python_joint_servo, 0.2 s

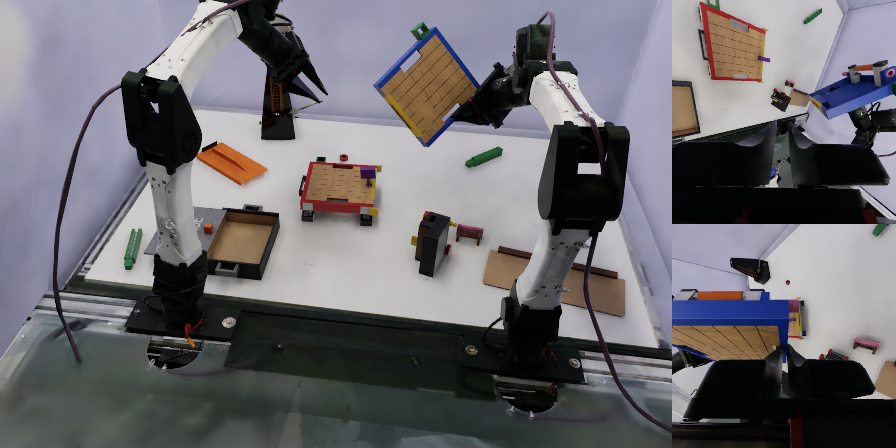R joints 6 81 79 -35 -27 42, 368 -169 276, 66 52 -54, -7 -67 -74, 6. L joints -17 95 113 -71 24 -48, 327 106 324, 41 -54 -73, 23 -72 66, 18. Camera -714 -79 863, 77 11 -63, 14 -99 0
right.servo_j([0.102, 1.413, 1.374, -0.615, -0.476, 0.738])
right.gripper.move(0.006)
left.servo_j([-0.298, 1.658, 1.980, -1.241, 0.418, -0.834])
left.gripper.move(0.018)

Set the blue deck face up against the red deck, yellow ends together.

right.servo_j([0.127, 1.474, 1.466, -0.782, -0.460, 0.904])
right.gripper.move(0.000)
